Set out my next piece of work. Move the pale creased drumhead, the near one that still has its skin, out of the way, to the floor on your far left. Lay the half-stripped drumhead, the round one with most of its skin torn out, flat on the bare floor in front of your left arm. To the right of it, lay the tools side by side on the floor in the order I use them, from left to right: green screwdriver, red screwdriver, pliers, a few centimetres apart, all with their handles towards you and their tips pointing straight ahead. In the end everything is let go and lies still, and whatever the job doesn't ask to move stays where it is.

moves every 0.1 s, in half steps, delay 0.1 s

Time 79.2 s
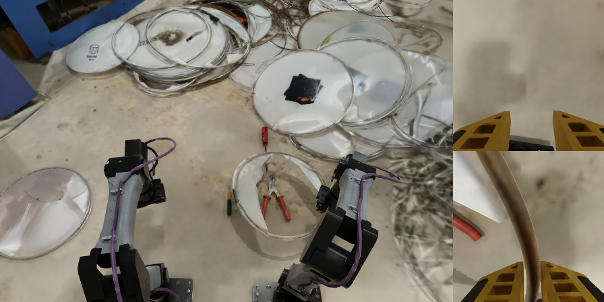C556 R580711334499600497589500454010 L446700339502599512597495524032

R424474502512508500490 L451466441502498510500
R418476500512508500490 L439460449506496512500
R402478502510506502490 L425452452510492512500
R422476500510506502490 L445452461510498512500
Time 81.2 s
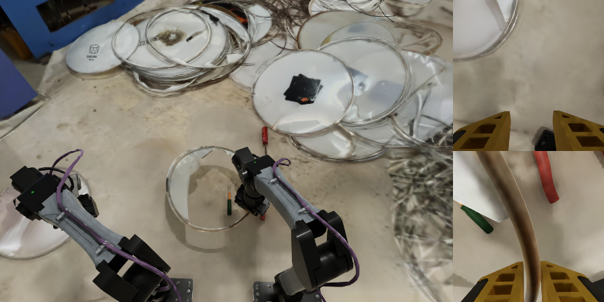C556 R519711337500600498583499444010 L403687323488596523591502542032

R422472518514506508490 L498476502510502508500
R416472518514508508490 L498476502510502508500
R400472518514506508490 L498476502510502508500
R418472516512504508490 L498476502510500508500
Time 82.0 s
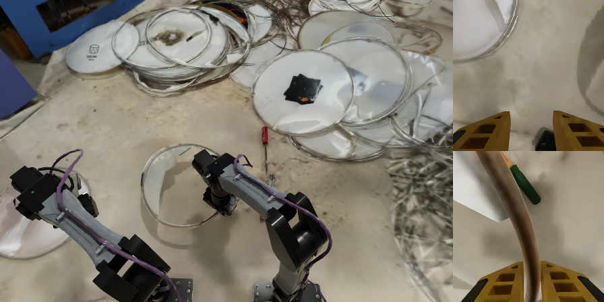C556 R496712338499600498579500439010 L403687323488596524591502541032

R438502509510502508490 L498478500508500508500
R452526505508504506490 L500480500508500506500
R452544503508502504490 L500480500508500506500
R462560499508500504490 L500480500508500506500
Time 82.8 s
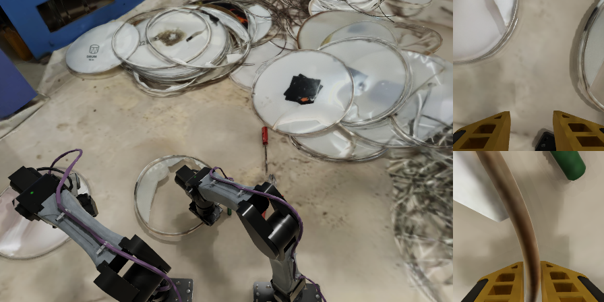C556 R486728336501600496576496436010 L403686323487596525591501541032

R482518512512494508490 L500488498
R484516510510494506490 L500496498
R486514508510494506490
R488510506508494506490
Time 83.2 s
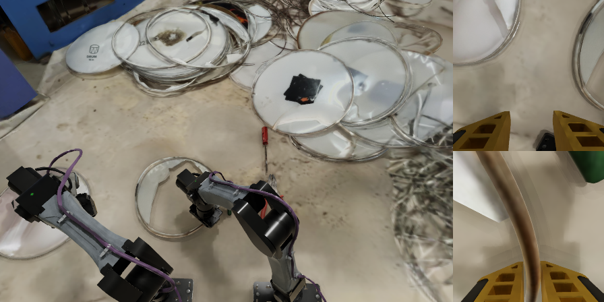C556 R485733336500600498576498435010 L402684323485595527591502541032

R488508504508494504490
R490504502506494502490
R492496502506494504490
R492488500506494504490
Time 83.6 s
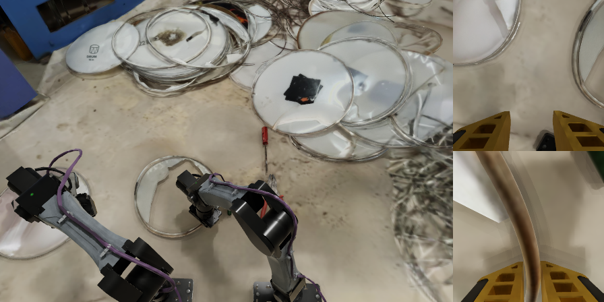C556 R484736337498600500576502435010 L402684323485595528591502541032

R494486500506494502490
R494484498506494502538
R494484498506494502538
R496486498504494502527
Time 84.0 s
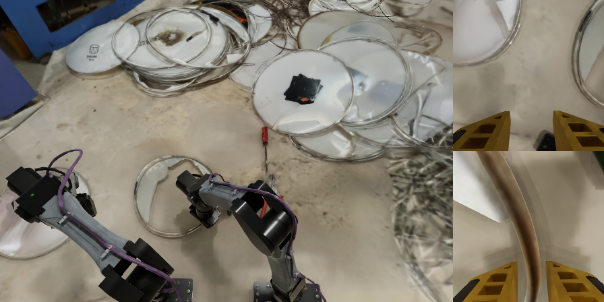C556 R484736338497600501576503435033 L402683323485595528591503541032

R496486496504494500500
R498484496504494500500
R498484496504494500500
R498486496504494500500
R498484496504494500500
R498486496504494500500
R498486496504494500500
R498484496504494500500
R498486496504494500500
R498486496504494500500
R498484496504494500500
R498486496504494500500
R498486496504494500500
R498484496504494500500
R498486496504494500500
R498484496504494500500
R498486496504494500500
R496454494504492500500
R496424494506492500500
R496382498506492500500
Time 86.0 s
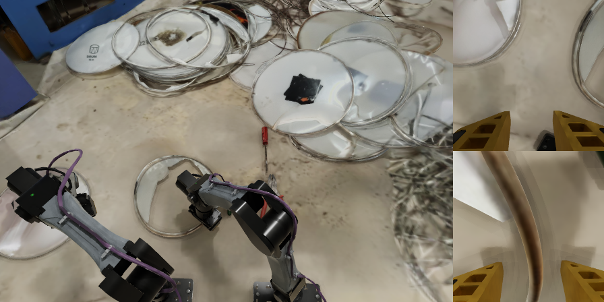C556 R484736338497600501576502435046 L402683323485595528591503541032

R496342502508492502500
R523338529512488502500
R557356545514484496500
R581410556510478490500
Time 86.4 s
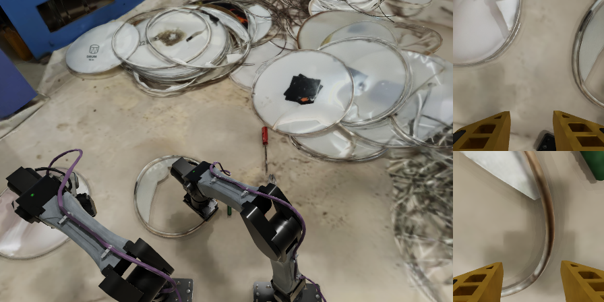C556 R481719342493600505577508436046 L402684323485595528591503541032

R587448564510476486500
R575468564512470486500
R547472543512472490500
R541478551512472490500
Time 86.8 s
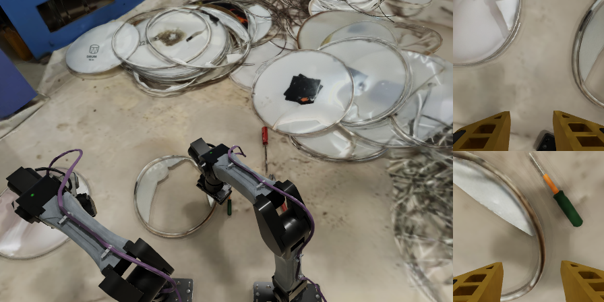C556 R492714353495600507579508440046 L402684323485595528591503541032

R545484561514472490500
R552488579516472488500
R543484563516476490500
R536478569518474492500
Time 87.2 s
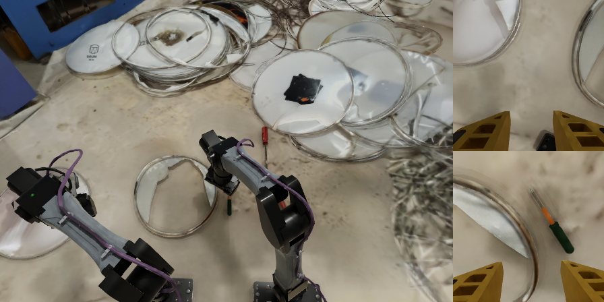C556 R499715360497600509584507446046 L402684323485595528591503541032

R538474575520472492500
R546472589522472493500
R540474571520478492500
R542474569518476490500
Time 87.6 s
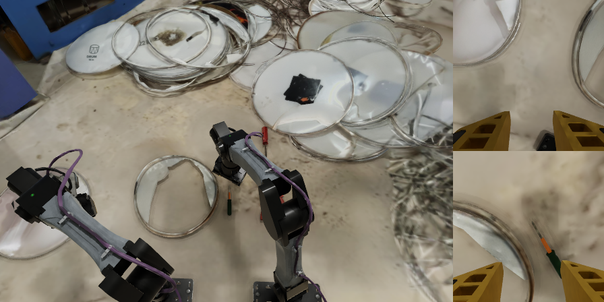C556 R504715368497599512587508452046 L402684323485595528591503541032

R542474573518474490500
R548474585520472488500
R542476567518476490500
R544474567518476488500
